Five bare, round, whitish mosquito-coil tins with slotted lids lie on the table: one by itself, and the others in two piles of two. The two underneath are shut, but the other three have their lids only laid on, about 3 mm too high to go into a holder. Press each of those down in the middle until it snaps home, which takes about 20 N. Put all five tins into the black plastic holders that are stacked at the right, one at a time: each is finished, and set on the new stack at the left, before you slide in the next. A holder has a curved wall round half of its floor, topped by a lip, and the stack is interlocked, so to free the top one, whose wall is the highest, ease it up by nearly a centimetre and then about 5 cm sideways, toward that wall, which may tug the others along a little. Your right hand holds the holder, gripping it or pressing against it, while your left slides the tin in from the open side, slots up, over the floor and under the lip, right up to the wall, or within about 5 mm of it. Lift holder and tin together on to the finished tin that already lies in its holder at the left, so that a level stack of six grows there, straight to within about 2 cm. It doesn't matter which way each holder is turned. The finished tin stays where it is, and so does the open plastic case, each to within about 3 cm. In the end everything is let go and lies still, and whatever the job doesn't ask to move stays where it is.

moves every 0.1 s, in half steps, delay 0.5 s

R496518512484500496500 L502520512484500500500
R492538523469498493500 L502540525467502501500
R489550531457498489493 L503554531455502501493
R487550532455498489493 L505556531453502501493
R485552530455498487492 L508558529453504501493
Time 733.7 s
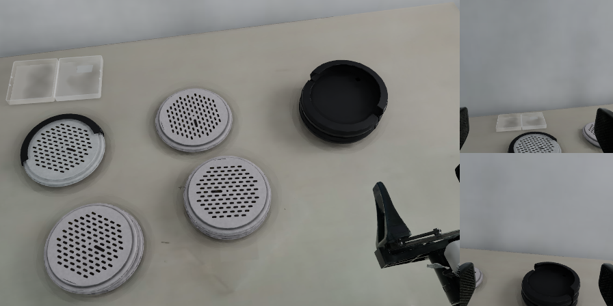C559 R553612310476495597597495523100 L416609284501491600600502500100

R486554528455498487495 L510560528453504503500
R486556526455498487494 L510564524453504503495
R486558524455498487500 L509566522453504503500
R485562520456496485494 L509566518453504503494
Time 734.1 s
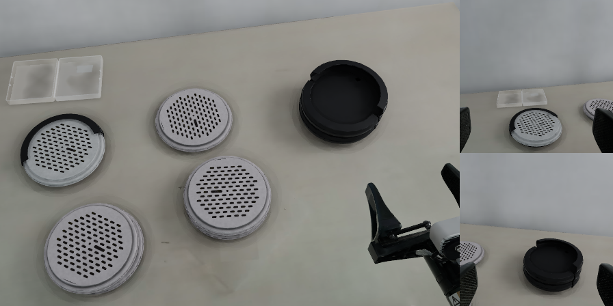C559 R551621314476518595597495525094 L416618288500513599600502500094

R485564518456496485500 L510566516453504503500
R486566514456496485494 L509568509453504503494
R486568510456496483500 L509570507453504503500
R482564509456494483492 L510572502451504505494
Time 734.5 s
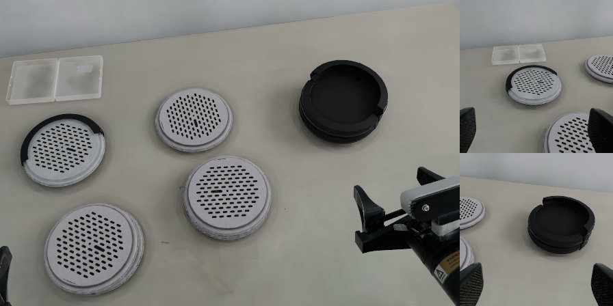C559 R549632317477545586596495528086 L417629291501540591600503498088

R480558511456494481493 L510570500451504503500
R467542519458490481486 L516558504453506503488
R456532526458488481488 L521546509453510505489
R439522529461484480481 L533530519453512503480
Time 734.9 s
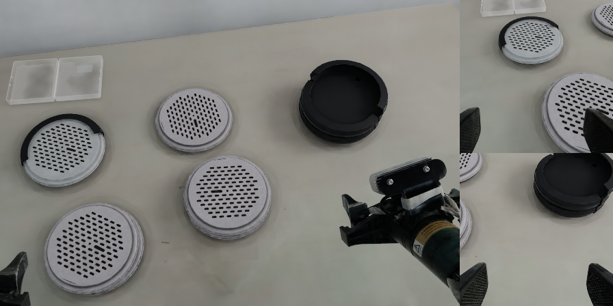C559 R547644319481569570595494532079 L418642293501564576600504495081

R427514529461482480486 L539522522455514503484
R446508520474488486493 L532512517469510501492
R443506516475488490484 L532508513471510502483
R433504514475486490484 L534506515471510504484
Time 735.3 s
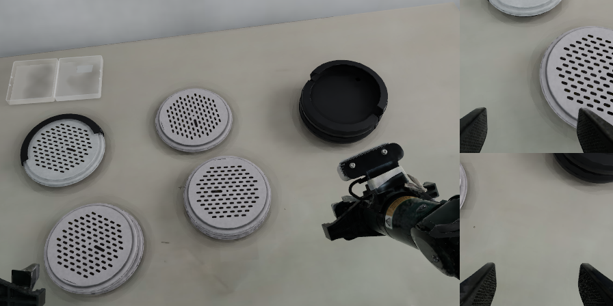C559 R542654322488588546591492540058 L420652293501585552599505490063

R425502517475484490493 L538506518469510503492
R419500514477484490484 L540506518469512503482
R418500510477482490484 L542504519471512504482
R414500507479482491493 L544504519471512504491
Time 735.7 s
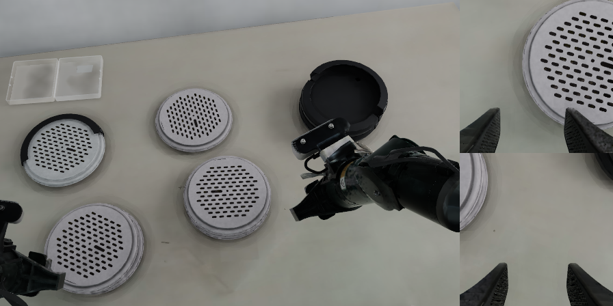C559 R533655325492594532587491548040 L424655296502593536599504484044

R435500504483486493500 L535502511477510503500
R439498501486488496491 L533502509480508501490
R441496501486488496491 L533500509482508501490
R441496501488488498500 L533500511482508501500
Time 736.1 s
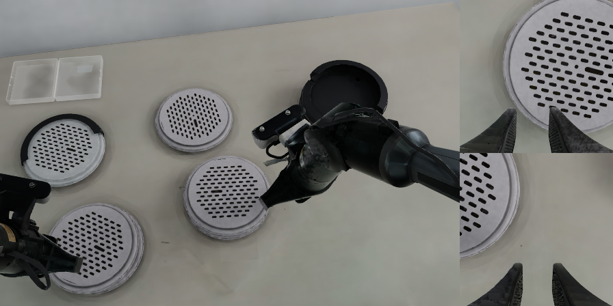C559 R520656328495598518582493557018 L429656300501598520597504477019

R452496499490490498500 L527500506486508500500
R460498496492492499500 L524502504488506500493
R466498497492494499500 L522502501490506500493
R470498495494494499500 L522502501490504500500
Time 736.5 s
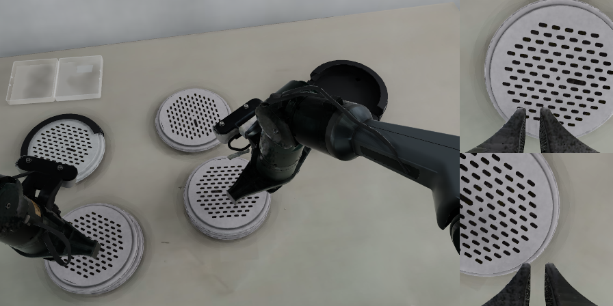C559 R509656329498599510577495563009 L434656303500600509596503472008

R474498496494494499500 L518500501492504499500
R480498497496496499500 L516500500492502499500
R480498497496496499492 L512500500
R480498497496496499492 L510500498
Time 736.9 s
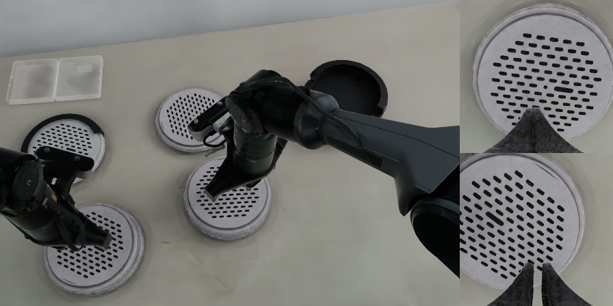C559 R502656330498600506574498567008 L437656304499600503595502469000

R478498497496494499500 L510502498
R480498497496496499500 L510502498
R486498498 L510502498
R492498497 L507500497
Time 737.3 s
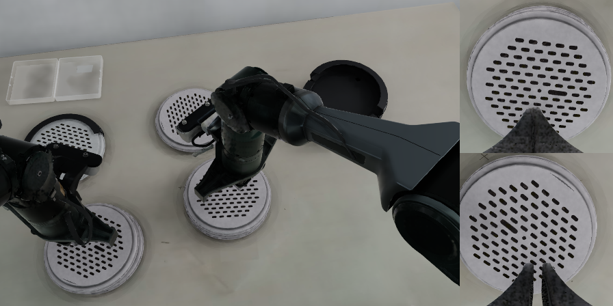C559 R499656329499600504573498569000 L438656305499600500595501468000

R494498499 L504500499
R494498499
R496498499
hold
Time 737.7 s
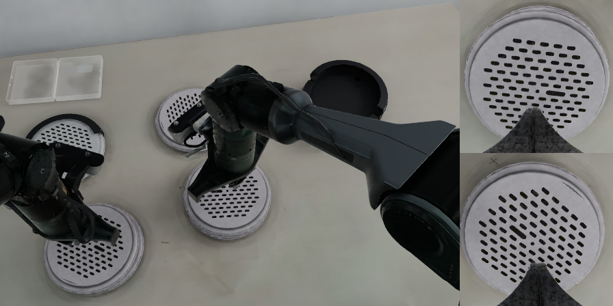C559 R497656329499600502571499570000 L439656305499600499595501467000

hold
hold
R496516501
R493534505500500502500
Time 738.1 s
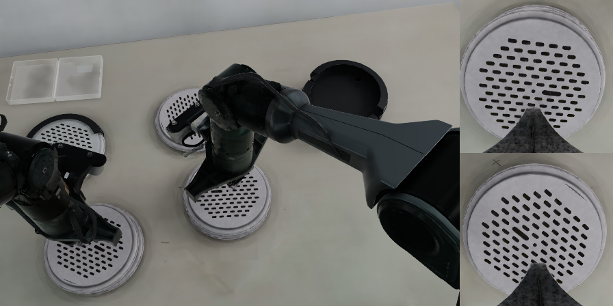C559 R496656329499600502571499570000 L440656305499600499595500467000

R491540507
R493540509
R495536505
R497530504
R511548494497500495500
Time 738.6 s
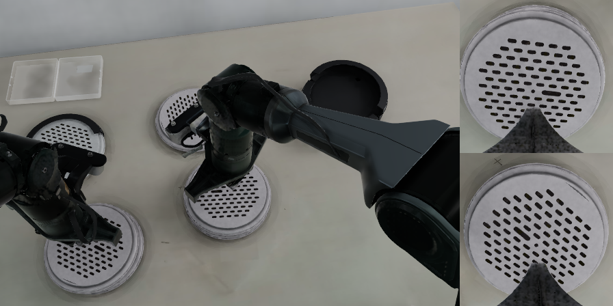C559 R496658329500600501571500570000 L440656305499600499594500467000

R521566481491500491500
R533580471486500486500
R540594462481500481500
R543598460481500479500
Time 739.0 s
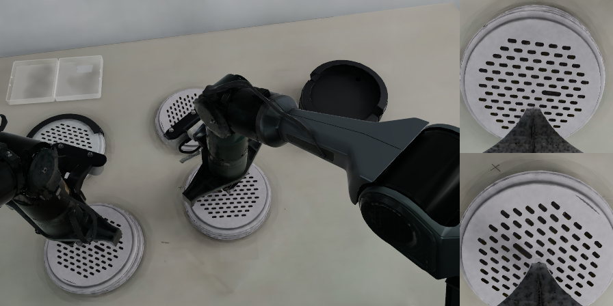C559 R495663330499600501571500570000 L440656305499600499594500467000

R540592462481500481500
R500500500500500500500
R500500500500500500500
R505512495
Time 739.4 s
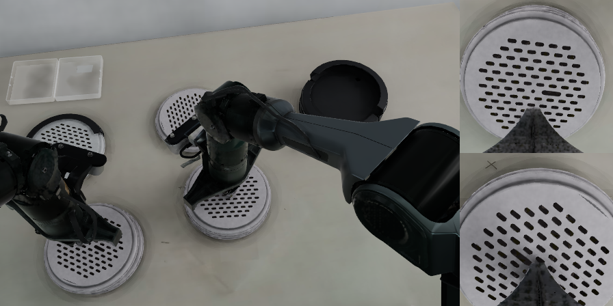C559 R495666330500600500571500571000 L440656305499600499594500467000

R503510496
R499488506500500500500
R496466514502502500500
R486470540505504505500
R478480565511506510500
R474492577512508512500
R475500583514508512500
R472500589514508514500
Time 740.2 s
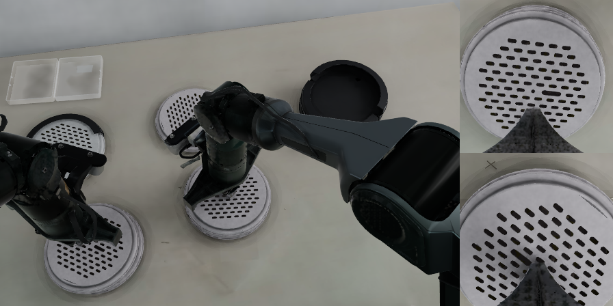C559 R494665330500600500571500571000 L440656305499600499594500467000

R470498588516508515500
R470496590516510515500
R470496590518510515500
R472496587516510513500
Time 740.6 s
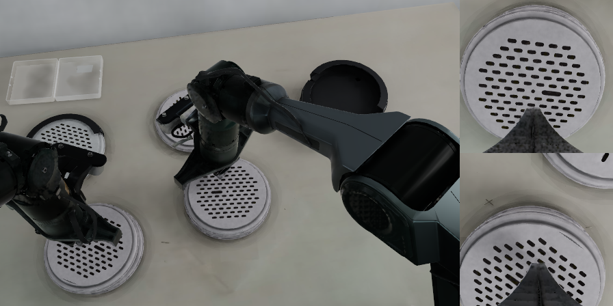C559 R489662341494600506573500569000 L440656305499600499594500467000

R475496583516510513500
R475496583516508513500
R481496572515508510500 L501516504
R486494563513508510500 L503532509502500500500
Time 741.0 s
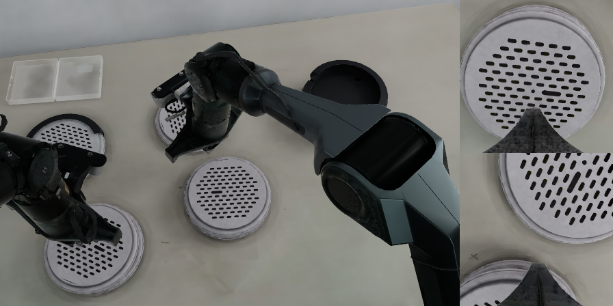C559 R484663353488599513575500566000 L440656305499600499594500467000

R490494549509508507500 L504538511
R493494543509506505500 L504538511504500499500
R499494530505506505500 L503532509
R505494517504506503500 L503528509
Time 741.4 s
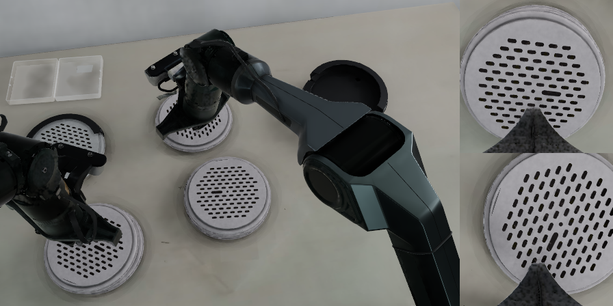C559 R479664365483596520577500564000 L440656305499600498595500467000

R508494511 L497536495498500500500
R508496511 L493544481493500503500
R508494511 L487554468487500504500
R508494511 L484558461483500505500
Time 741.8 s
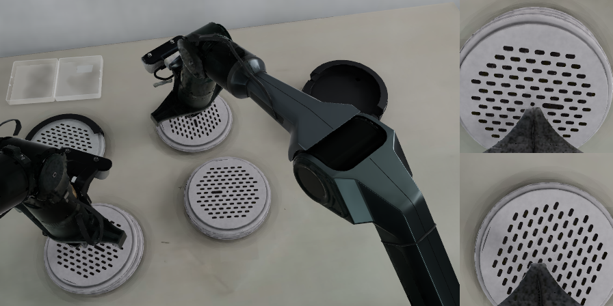C559 R476664371480595524577500563000 L440662306499600498594501467000

R507496509 L484558461483500505500
R503494507 L485554465485498506500
R501496504 L487548468485498506500
R500496502 L491532478491498503500
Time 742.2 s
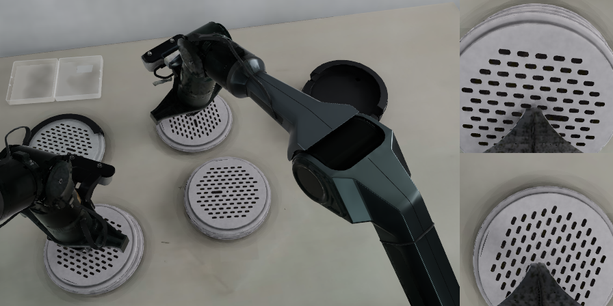C559 R476664371480595524578500563000 L440665305499600497594500467000

R502496502 L494518487496500501500
L495514491498500502500
L496514489498498502500
L497510493500498500500
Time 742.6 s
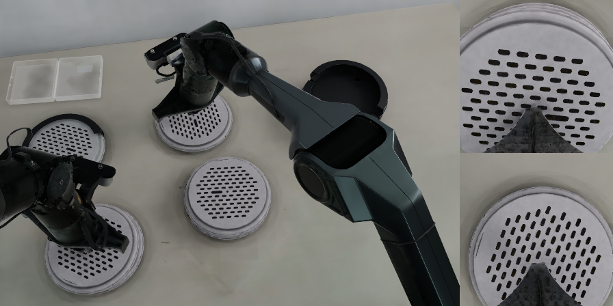C559 R477664372480595525579501561000 L440666305499600497594500467000

L499506496
L500502500502500500500
L502498502504500499500
L501494504
L503490509506500499500
L503490509506500499500
L503490507506500499500
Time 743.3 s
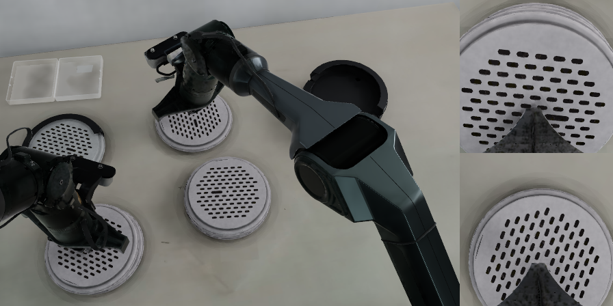C559 R477663372480595525579501561000 L440666305499600498594500466000

L503490507506500499500
L501492506506500499500
L501492508506500499500
L501492508506500499500
L501494506
L499496504
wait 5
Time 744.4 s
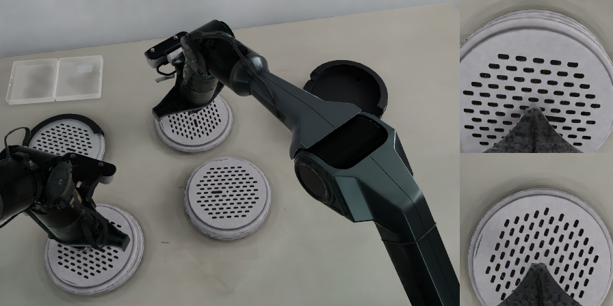C559 R477663372480595525579501561000 L441665306500600500594500466000

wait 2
L492480497497496495514
L485458492495492491506
L470462483491486482500
L461476476486480472500
L460490472485476465506
L464496468488474462506
L470496469490474462507
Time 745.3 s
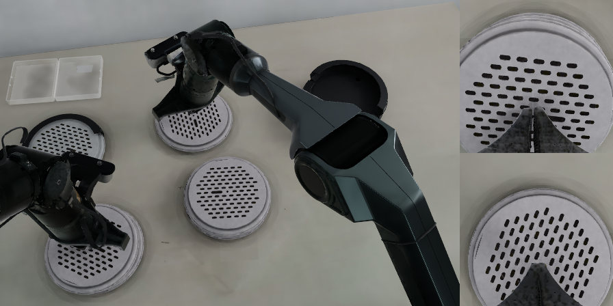C559 R477663372480595525579501561000 L440663306501600501595499468008

L476498472494474461500
L479498477496474461505
L483498481498474461500
L484496485502472462505
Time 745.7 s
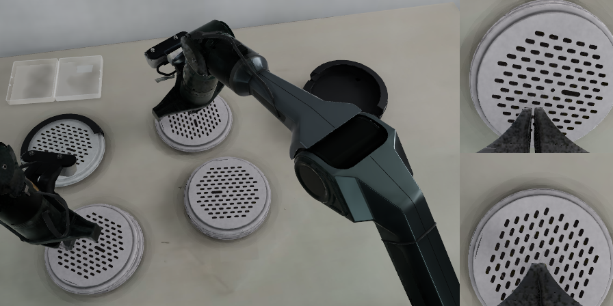C559 R477663372480595525579501561000 L432659303520598497597480484008

L486496488504470462500
L485500490506470462505
L487502492506470462500
R502514502498500498500 L487504494505468464505
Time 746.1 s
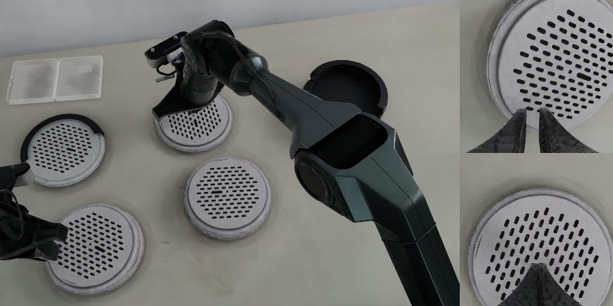C559 R477663372480595525579501561000 L427660299536593499593464499014

R504530503 L486508496505468464500
R506538503 L488508498505468466500
R505544505496502497500 L488506500507470469500
R506544503494502497500 L496500501505480479500
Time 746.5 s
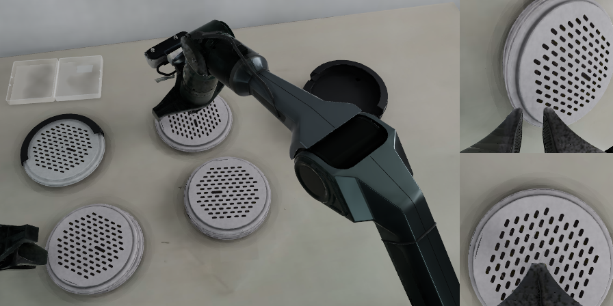C559 R477663372480595525579501561000 L423660298551585511584447514020

R506538501 L502498502504490484500
R507548495493500495500 L508496501502498490500
R510562487491500493500 L510498500500500490500
R516584478485500490500 L510498500499500492500
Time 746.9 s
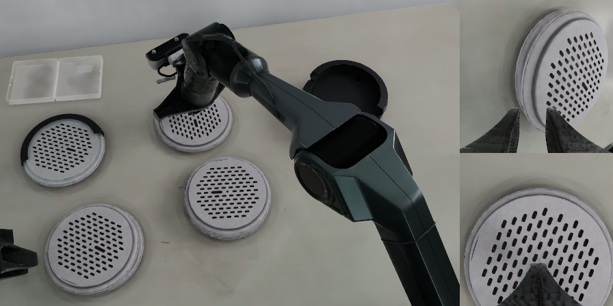C559 R477666373480595525579500561000 L420662297560576524571435527023

R523608469480500485500 L510498500499500492500
R526620462478500483500 L506498499499500492500
R526616464478500484500 L504498499
R526616464478500484500
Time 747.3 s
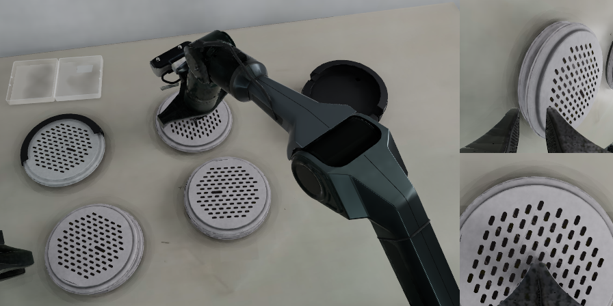C559 R479670373482595524580500560000 L419662297561574528568433529023

R534642451473498480500
R534642451473500480500
R534638453473500480500
R534636453475500480500
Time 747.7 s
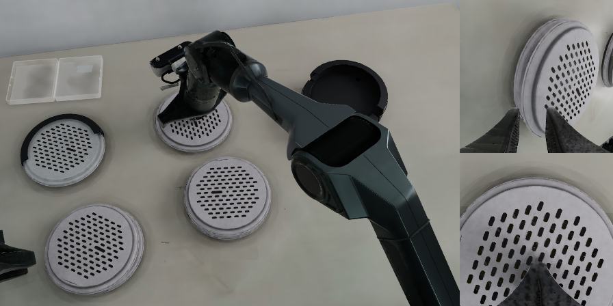C559 R478670373481595524580500560000 L420662297564572528565430529023

R534634451473500480500
R534634451473500480500
R534632453475498480500
R534634451473498480500
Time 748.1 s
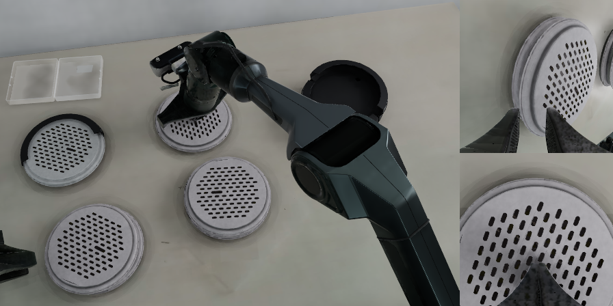C559 R478670373481595524580500560000 L420661297564572528565430530023

R534634453473500480500
R534632453475500480500
R534634451473500480500
R534634451473500480500
R534632453473498480500
R536634451473498480500
R500500500500500500500
hold
R503516496
R503516496
R508486501498500498514
R511458508498500500505
R511452508
R527446522502500502500
R542450531503498505506
R555450539503498507507
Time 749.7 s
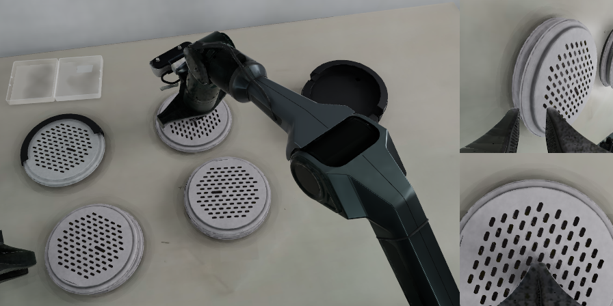C559 R478670373481595524580500560004 L420661297564572528565430529023

R544464529501498506506
R545466525501498506505
R547464523503498507505
R555460525503498509500
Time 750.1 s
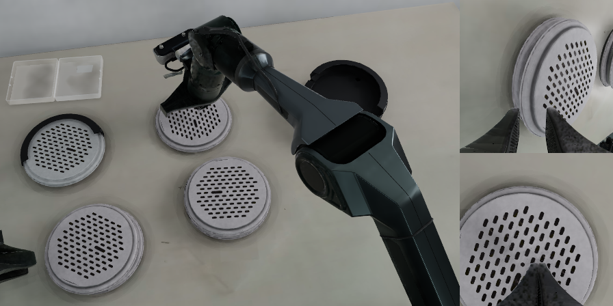C559 R484662378481595526580500560002 L420661297564572528565430529023

R541470521503498507500
R548476519503498507505
R554480518503498507500
R562478518503498507500
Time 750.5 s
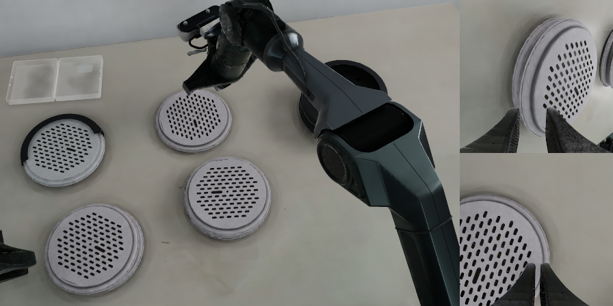C559 R492656383479594528580500560008 L420661297564572528565430529023

R548482516503500507500
R553488512501500504505
R560494507501500504505
R570496505
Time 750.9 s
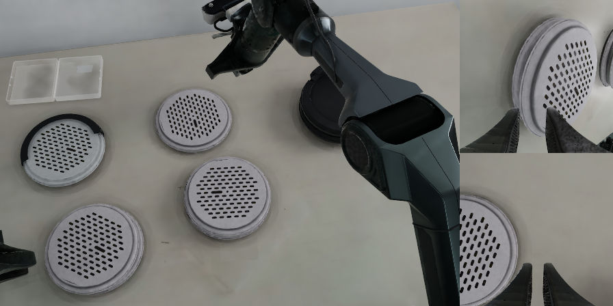C559 R503651387476592530580501560013 L420661297564572528565430529023

R554496506
R556496505501500506505
R561498501501500506505
R569498498501500506500
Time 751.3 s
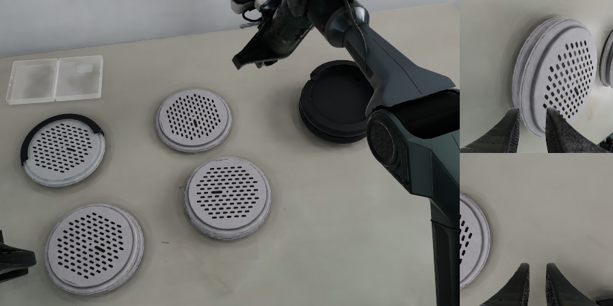C559 R512649389475592531581501559017 L420661297564572528565430529023

R554498502
R555498500501500504506
R561498497501500504506
R570498495503500507500
